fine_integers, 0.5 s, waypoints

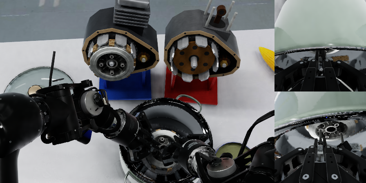R 371 -24 95, 54 28 -79, -46 89 0, 14. L 357 29 98, -5 -61 -79, 100 -10 1, 10. Camera 96 67 902, 46 1 -89, 3 -100 0
37070,-2352,9506,-5906,24291,1987,1369,35676,2930,9842,19425,17562,-6564,992

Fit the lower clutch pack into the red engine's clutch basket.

37067,-2381,9659,-6641,24092,2239,2041,35791,2938,9924,19486,17574,-6449,0
